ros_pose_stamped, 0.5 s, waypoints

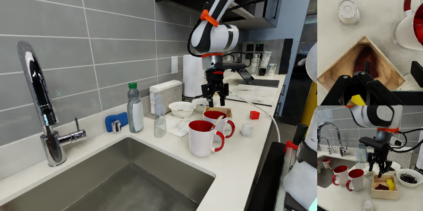R 346 -195 276, -25 19 -95, 38 92 8, 67. Camera 94 462 519, 64 -69 -33, -74 -67 -4
pose: {position: {x: 0.3456, y: -0.1946, z: 0.2762}, orientation: {x: -0.187, y: -0.969, z: -0.070, w: 0.144}}
gripper: {position: 0.0675}

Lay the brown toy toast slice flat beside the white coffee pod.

pose: {position: {x: 0.3371, y: -0.2319, z: 0.2309}, orientation: {x: -0.219, y: -0.949, z: -0.066, w: 0.216}}
gripper: {position: 0.0667}
